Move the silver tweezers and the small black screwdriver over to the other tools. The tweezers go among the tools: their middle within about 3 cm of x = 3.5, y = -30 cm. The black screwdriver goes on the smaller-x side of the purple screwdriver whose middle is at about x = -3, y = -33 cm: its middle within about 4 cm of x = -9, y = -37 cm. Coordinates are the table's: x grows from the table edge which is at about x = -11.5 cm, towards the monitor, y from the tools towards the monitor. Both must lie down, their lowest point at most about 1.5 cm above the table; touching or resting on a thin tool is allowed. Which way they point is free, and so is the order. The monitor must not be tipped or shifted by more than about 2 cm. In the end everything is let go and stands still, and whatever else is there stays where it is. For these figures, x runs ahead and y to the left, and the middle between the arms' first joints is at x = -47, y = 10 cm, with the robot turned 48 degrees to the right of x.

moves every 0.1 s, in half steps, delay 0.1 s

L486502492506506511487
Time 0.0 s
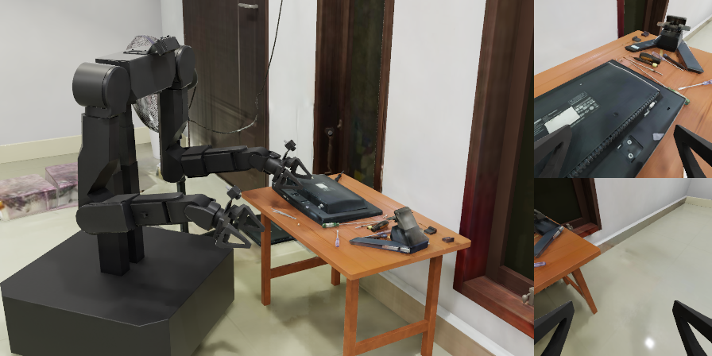C520 R490682622589534468466501406099e374682654 L530684730587537468466499406099e420682781

L472502482514514520487
L467488480513518519478
L467486480515518518487
L470490483515516518478
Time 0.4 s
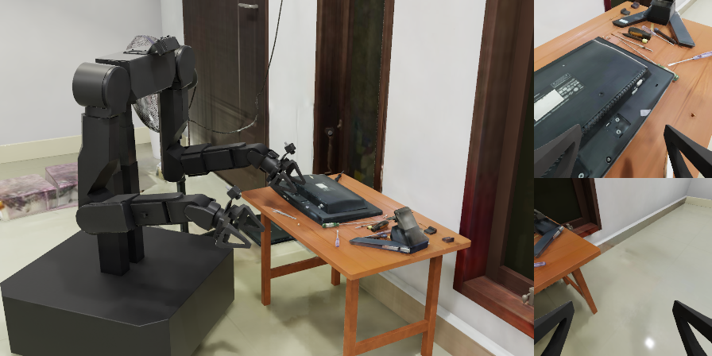C520 R490682622589534468466501406099e374682654 L522689728574558466457501410072e421682782

L473490478513518517486
L475490479515518518478
L476494481515518518487
L477498477513520517485
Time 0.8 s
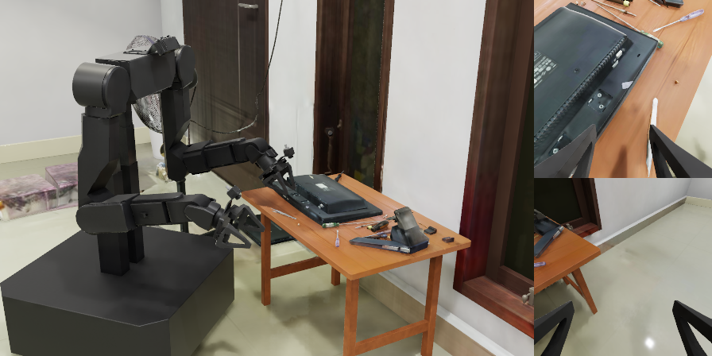C520 R490682622589534468466501406099e374682654 L515691724558573464446501416043e425681784

L476504481515518518494
L480510482516518520500
L488510479513516519500
L498510488510510511500
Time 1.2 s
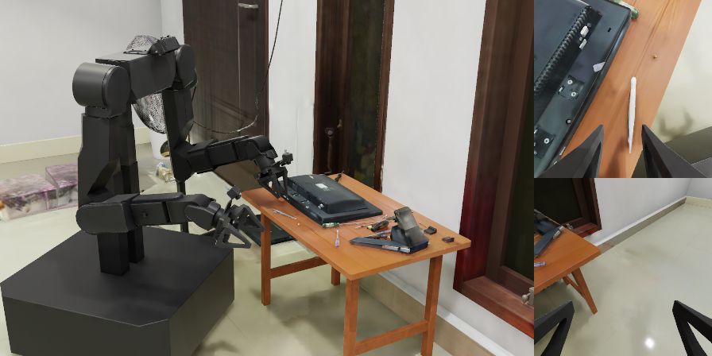C520 R490682622589534468466501406099e374682654 L509693720541585466436500423036e430680784

L503512490506506504500e528492513
L502516493505504502500e524490519
L504516494505504502500
L506512493503504501500
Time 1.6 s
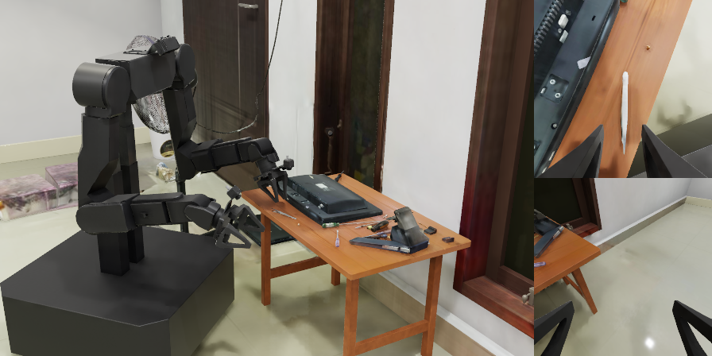C520 R490682622589534468466501406099e374682654 L508696719537587467434500425036e434680785

L508510493503504501500
L505512492
L505510492503502501500
L504506494e521492511
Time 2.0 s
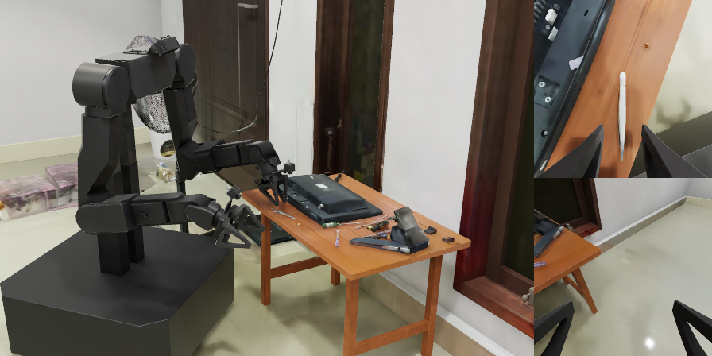C520 R490682622589534468466501406099e374682654 L508699718534588468433499426036e436679785

L507500495e521492511
L509496501
L507496502
L507496502
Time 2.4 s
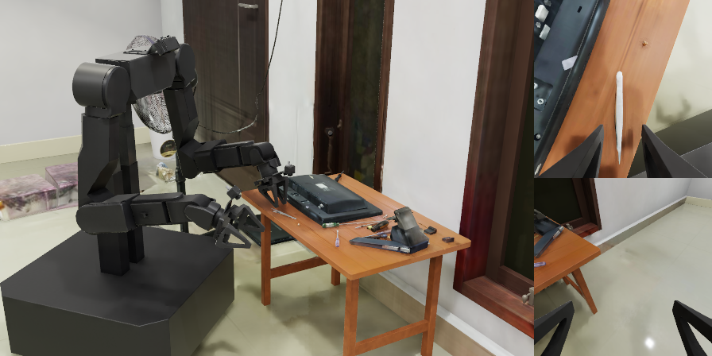C520 R490682622589534468466501406099e374682654 L508699717533589468433499426036e438679785

L506498500
L506496500
L507496502
L507498502
L507498502
L507496502
L507496502
L507496502
L518510491
L531522480
L527530480
L518528485
L505524485
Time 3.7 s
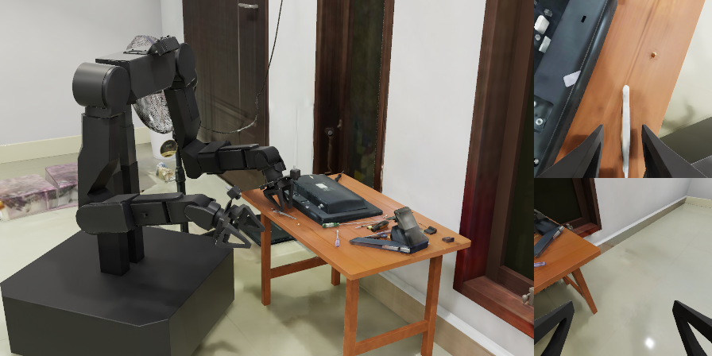C520 R490682622589534468466501406099e374682654 L513704716534588468433499426036e441678784

L505518483e514496497
L505510483e515496501
L503508490
L504508499
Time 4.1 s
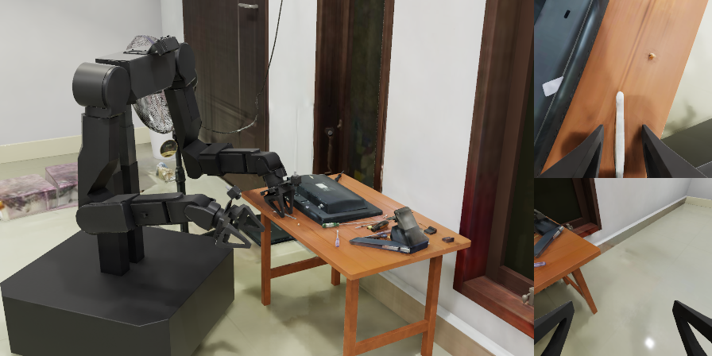C520 R490682622589534468466501406099e374682654 L513706713534588468433499426036e442678784

L503510501
L501510504503500501464
L501510504503500501464
L498510501503502501478
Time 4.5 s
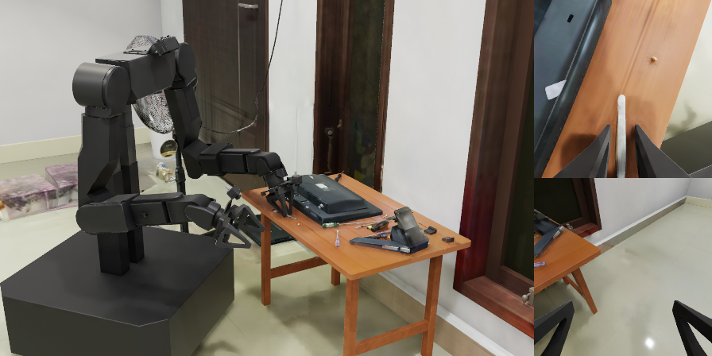C520 R490682622589534468466501406099e374682654 L514706713535588468433499426009e442678784

L496510500503502501492
L496510501503500501492
L496510501503500501492
L494480500
L492450501
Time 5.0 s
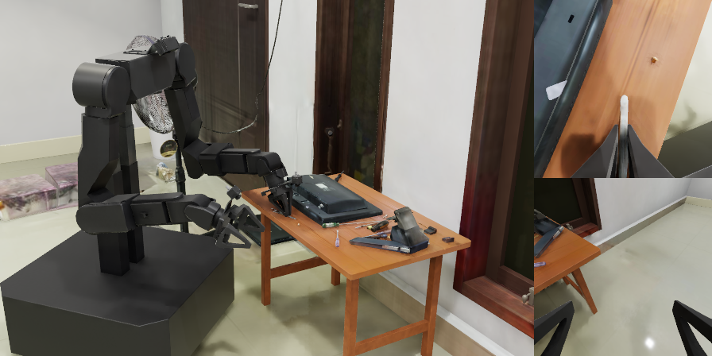C520 R490682622589534468466501406099e374682654 L513706714534589469433499426009e443678783

L506430493
L524420485495502493492e546486498
L534442481495502493492e551484498
L529468487500502494492
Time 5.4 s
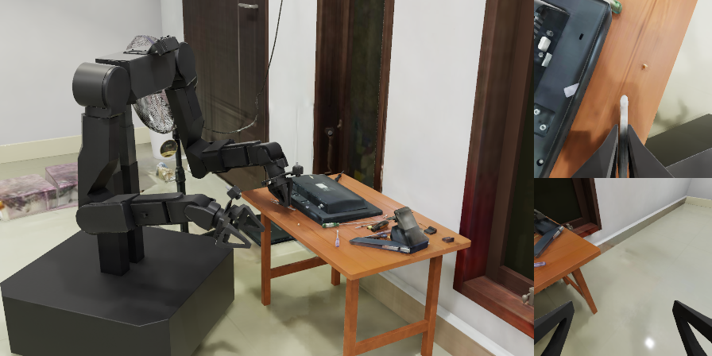C520 R490682622589534468466501406099e374682654 L516695712534589468433499426009e447677783

L517492487
L513500489
L513498489e529488504
L514494486e532486507
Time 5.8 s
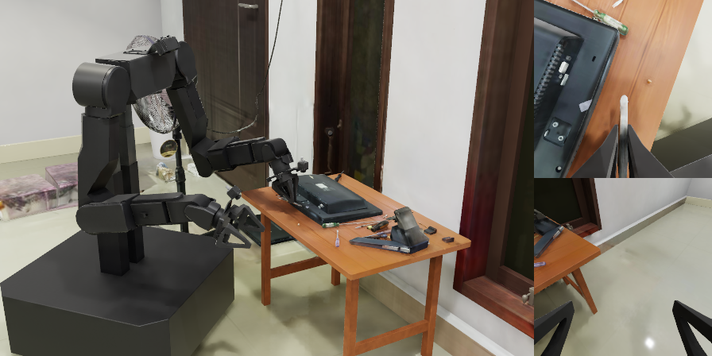C520 R490682622589534468466501406099e374682654 L518694710533589468434497425009e451675782

L516494490
L516496496
L508498497
Le511494507
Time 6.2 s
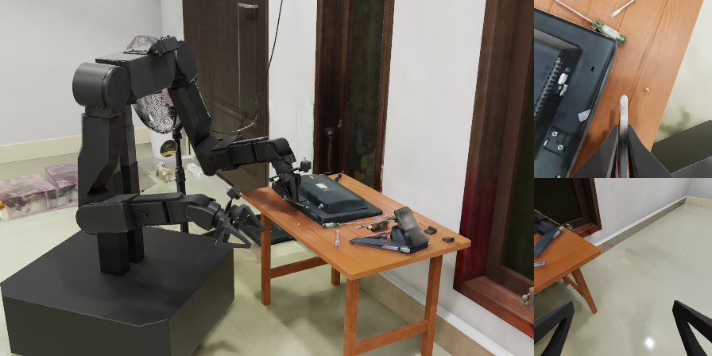C520 R490682622589534468466501406099e374682654 L520693709534589468433499426009e455674782

hold
L504498500
L504498500
L504498500
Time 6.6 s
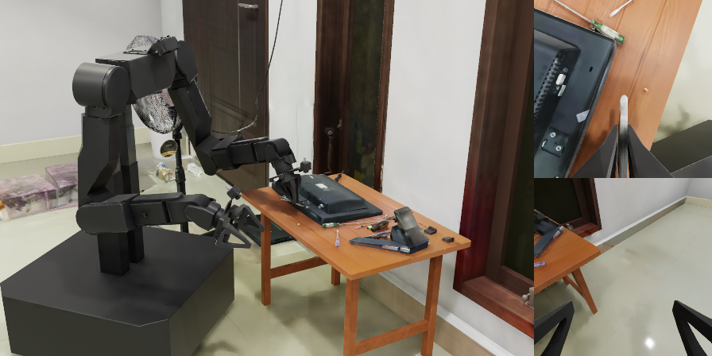C520 R490682622589534468466501406099e374682654 L520693708533589468433499426009e455674783

L504498500
L504498500
L504498500
hold
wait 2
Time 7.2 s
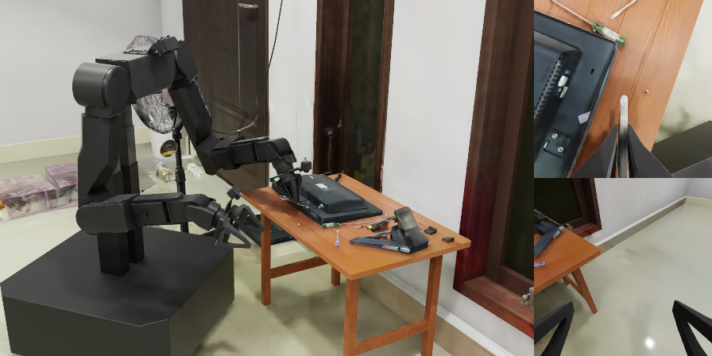C520 R490682622589534468466501406099e374682654 L520693708534589468433499426009e457673782

L527498486500494500492
L551496471500488500492
L564494459499488498492
L555496446498490501492
L552506449500488504492e546482445
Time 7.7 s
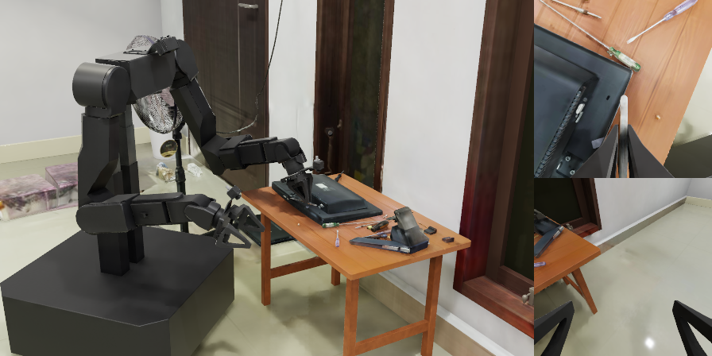C520 R490682622589534468466501406099e374682654 L532692704538588472439501421009e464671775

L552506451499488503492e546478447
L555504452501488502492
L552510449499488503492
L547512449499490503492
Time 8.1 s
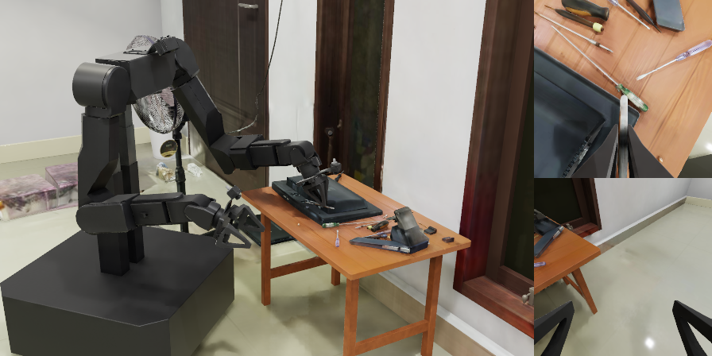C520 R490682622589534468466501406099e374682654 L544692696541588475447500415009e473666766

L549516454500490504492
L554518455501490504492
L552520455501490504492
L542526457500494504492
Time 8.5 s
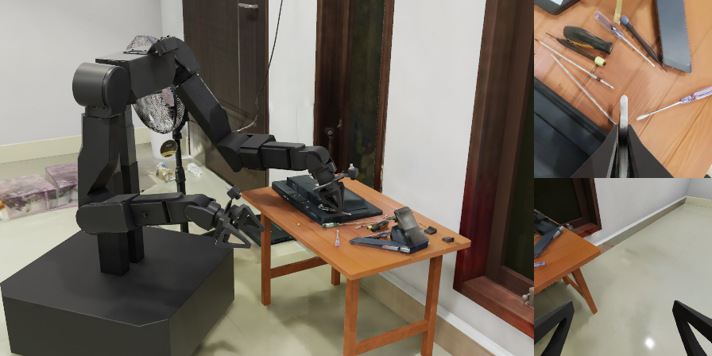C520 R490682622589534468466501406099e374682654 L556694689543588478454500411009e480660755

L530534466
L522536473500500506492
L517530477
L510520475
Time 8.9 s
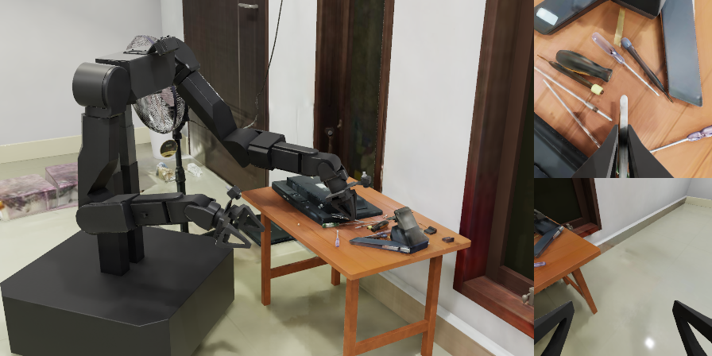C520 R490682622589534468466501406099e374682654 L564699685543588480454502411009e485654748

L502518476
L496518478
L493518481
L495516481
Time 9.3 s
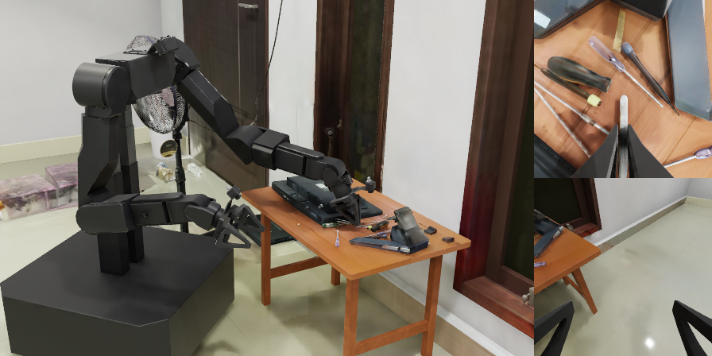C520 R490682622589534468466501406099e374682654 L565702684542588480455502411009e487651745

L496512478
L496512478
L494510479e509486488
L491506482e505490492
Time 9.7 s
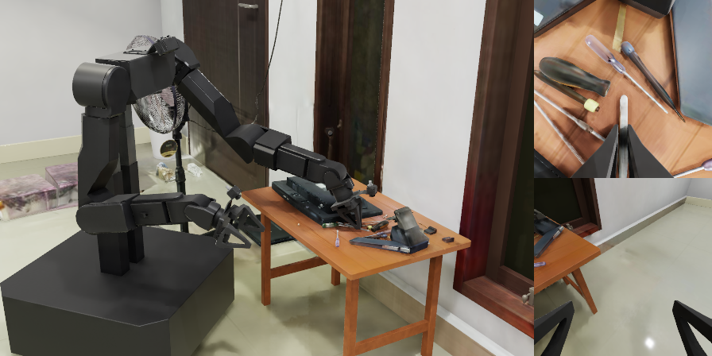C520 R490682622589534468466501406099e374682654 L566705683541589478456498410009e488650744

L496500489
L497498491
L497500491
L497498491
L497498491
L497498492
L497498491
L495498491
L497498491
L496498489
L496498489
L497498491
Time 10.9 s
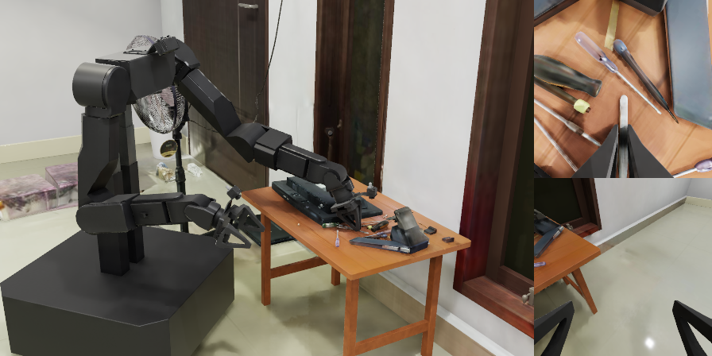C520 R490682622589534468466501406099e374682654 L566705682541589478455499411009e489649744

L495504487
L494512483
L494516483
L489516476
L485510478501502502514
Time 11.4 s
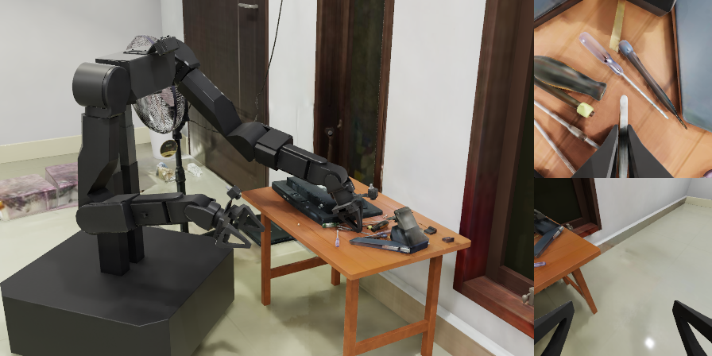C520 R490682622589534468466501406099e374682654 L567706682542588479456500410009e489648743

L483510483501502504513
L485508482499504503511
L485508482
L484510487
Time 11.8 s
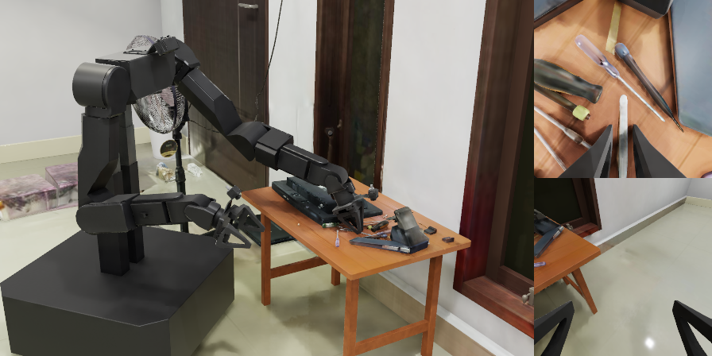C520 R490682622589534468466501406099e374682654 L567706682542588479455500411019e489647742

L484510487
L486508486
L486498492
L485492499
L490468495
L493458498
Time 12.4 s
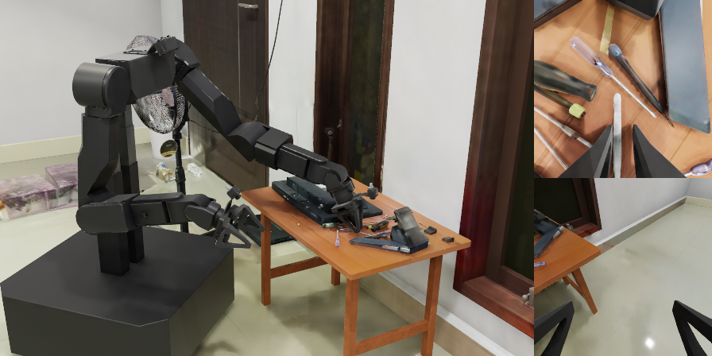C520 R490682622589534468466501406099e374682654 L565703681540589478454499411019e489648743

L496440525499484498500
L495428544499470498500
L494442553496472495500
L495458557494474496500
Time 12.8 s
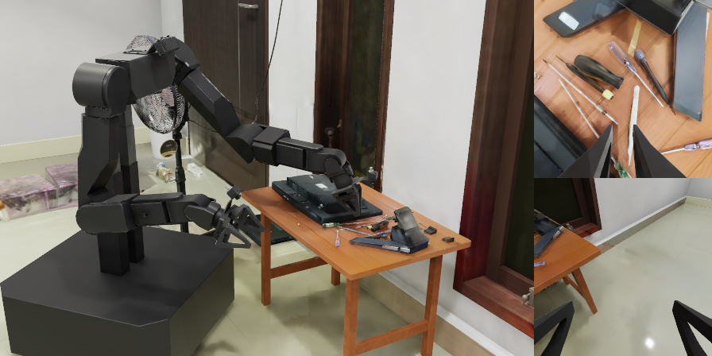C520 R490682622589534468466501406099e374682654 L566691689544589486470500405019e488651748

L494474553497478499500
L494482558497476499505
L493482562497474499505
L492486560498478501500e493512534
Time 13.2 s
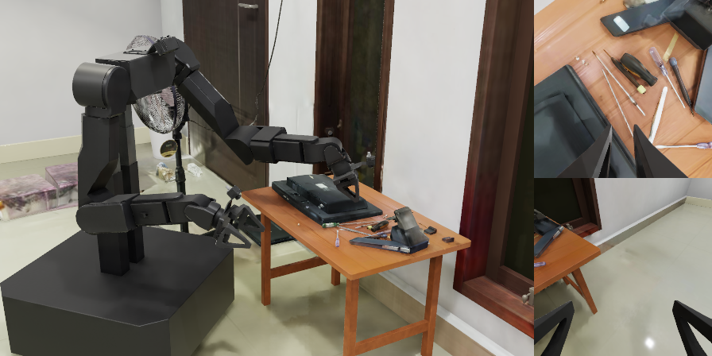C520 R490682622589534468466501406099e374682654 L566686701546589494488500401023e486654753

L494492564498476501505e494510536
L493490569499474498500
L488498555500480500500
L490502559498478501500
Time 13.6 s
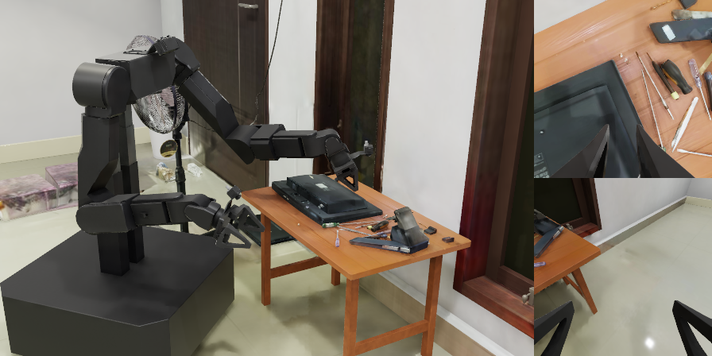C520 R490682622589534468466501406099e374682654 L566683714547588502505500400026e486655759

L492500571498474501500
L493498569498476501500
L493502569500476500506
L491504569498474501506
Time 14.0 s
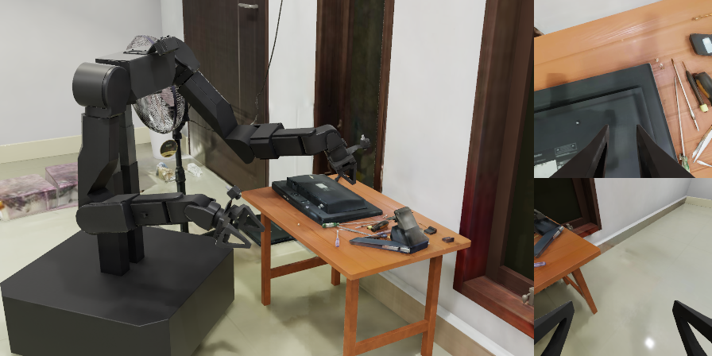C520 R490682622589534468466501406099e374682654 L566682725546588510521500402027e485656764

L491506563498476501504
L493506569500476500505
L491508569498474501500
L491508567498476501500
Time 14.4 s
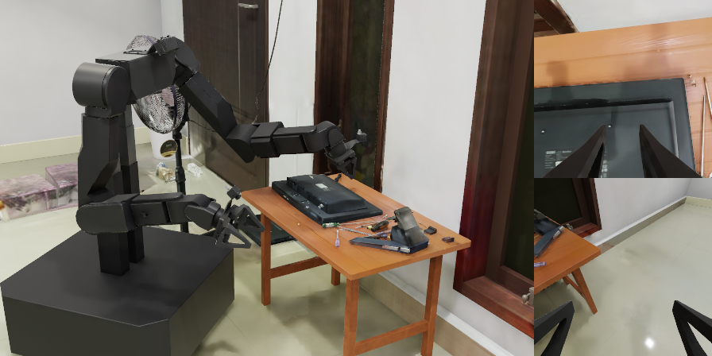C520 R490682622589534468466501406099e374682654 L565681740543588518540499408034e484656769

L491510569501474502500e497498533
L491510574501472502500e498498530
L495510568501478502500
L494514566501476502500
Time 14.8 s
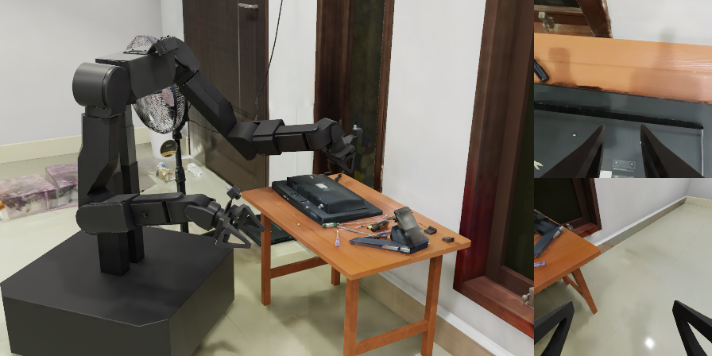C520 R490682622589534468466501406099e374682654 L565681753540588525555499417034e484655774

L490518572499472503500
L491518569500474504500
L491518574501474504500
L491520574501472502500
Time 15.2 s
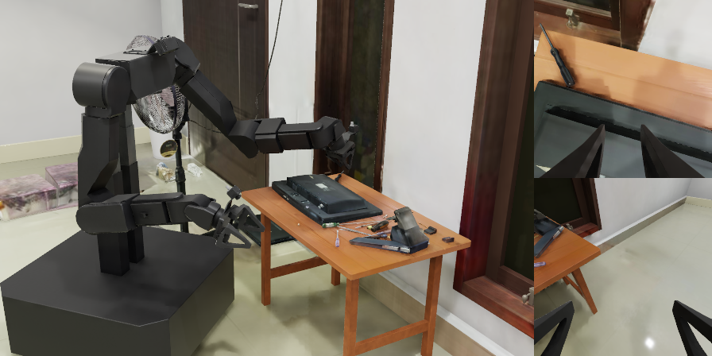C520 R490682622589534468466501406099e374682654 L564683765534589532569499428034e484655777

L493520569499474503500
L494522570499474503500
L493524573499472503500
L496520563497474503500
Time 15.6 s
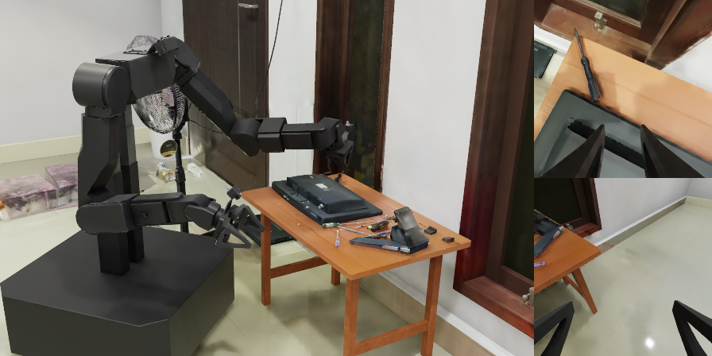C520 R490682622589534468466501406099e374682654 L563687779527588538581500441034e484654779

L497524563498474501500
L500528558498474501500
L493532550497476503500
L493526526495484504500
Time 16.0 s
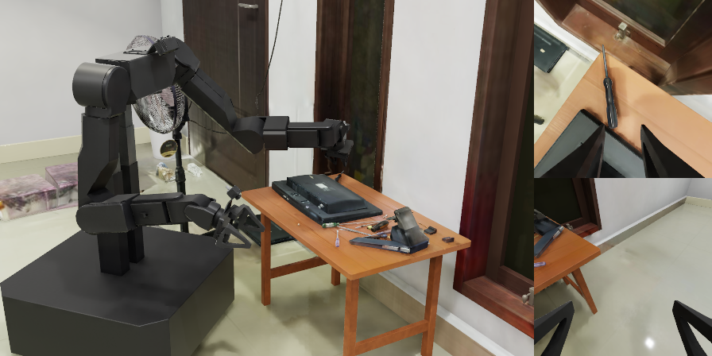C520 R490682622589534468466501406099e374682654 L564691792521588544590500456034e485653780

L497526514494490502500e501506478
L499528509496492501500e499508475
L496532500492492503500
L496532489492498503500
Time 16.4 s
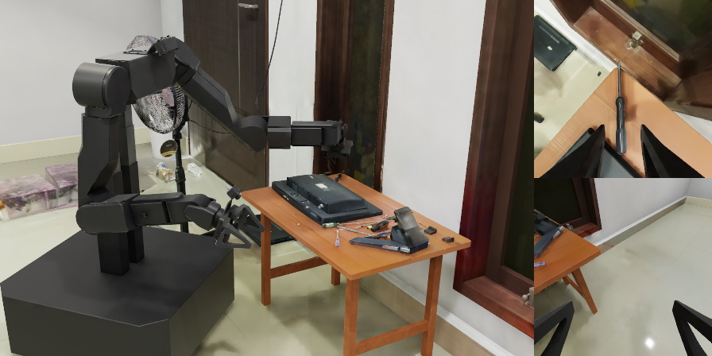C520 R490682622589534468466501406099e374682654 L564694798518587545593500463034e486652779

L497528492494498502500
L497524492496496501500
L498522488494496502500
L499522485494498502500
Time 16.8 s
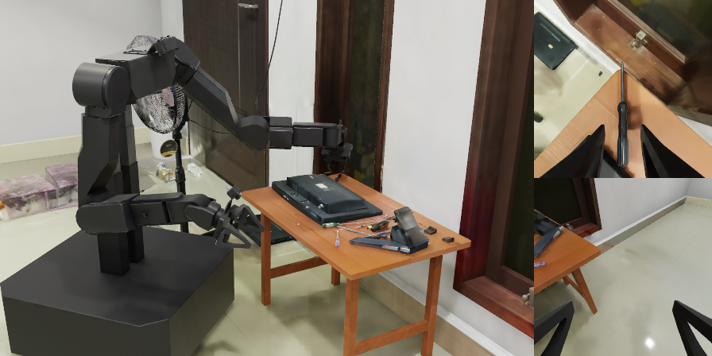C520 R490682622589534468466501406099e374682654 L564696800516588545594500465034e486652778

L498522488
L496520484
L498514482
L498512482
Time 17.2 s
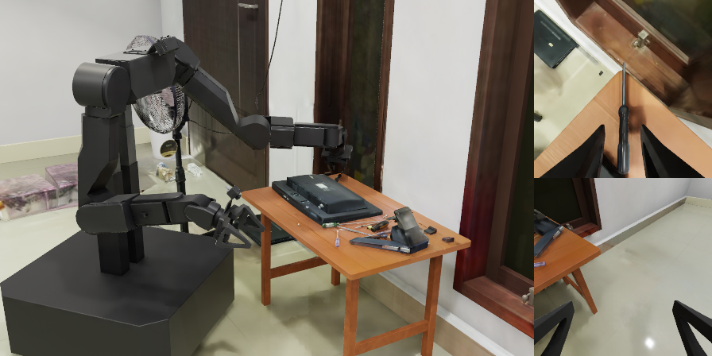C520 R490682622589534468466501406099e374682654 L564698801516588546594501466034e487652777

L499510481
L499510481
L499510481
L499510481
L499510481
L499506485
L499504492
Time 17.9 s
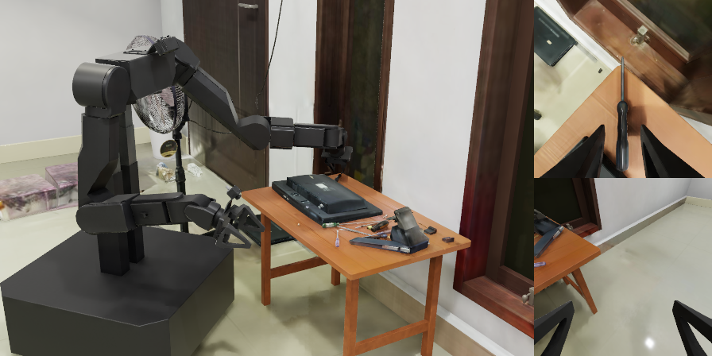C520 R490682622589534468466501406099e374682654 L564699799516588544594501465034e487652776

hold
hold
L501516502
L503532508
L498536507
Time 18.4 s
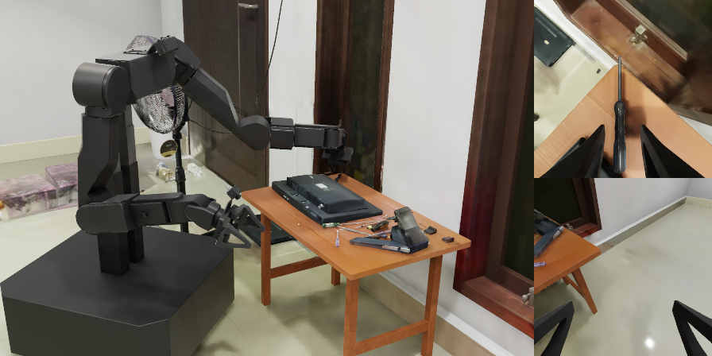C520 R490682622589534468466501406099e374682654 L565701800517588544594499465034e487652776

L497534503
L500524504
L498518505
L498512505
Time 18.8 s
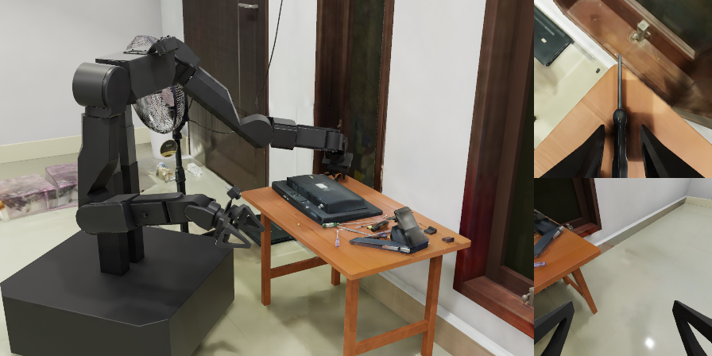C520 R490682622589534468466501406099e374682654 L565706801516588544594500465034e488651775

L498510505
L498512505
L495516504
L491514505499500503466
